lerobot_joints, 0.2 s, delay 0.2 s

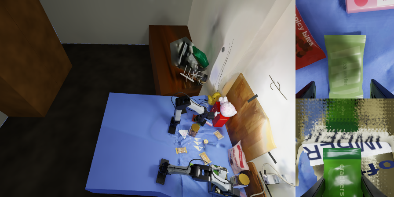R joints -2 138 104 -61 -44 -96, 437 -125 19, -5 70 -71, 100 5 -2, 37. L joints 14 86 50 -49 -7 -50, 244 311 53, 6 14 -99, 90 -44 -1, 61. Camera -34 -550 1382, -19 59 -78, 95 30 0
{"right_j1.pos": -1.5, "right_j2.pos": 138.4, "right_j3.pos": 103.9, "right_j4.pos": -61.2, "right_j5.pos": -44.4, "right_j6.pos": -96.1, "right_grip.pos": 38, "left_j1.pos": 13.5, "left_j2.pos": 86.1, "left_j3.pos": 49.7, "left_j4.pos": -48.6, "left_j5.pos": -7.3, "left_j6.pos": -50.1, "left_grip.pos": 62}

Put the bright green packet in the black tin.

{"right_j1.pos": -1.5, "right_j2.pos": 138.6, "right_j3.pos": 104.8, "right_j4.pos": -61.6, "right_j5.pos": -44.2, "right_j6.pos": -96.2, "right_grip.pos": 36, "left_j1.pos": 13.5, "left_j2.pos": 86.1, "left_j3.pos": 49.7, "left_j4.pos": -48.6, "left_j5.pos": -7.3, "left_j6.pos": -50.1, "left_grip.pos": 62}
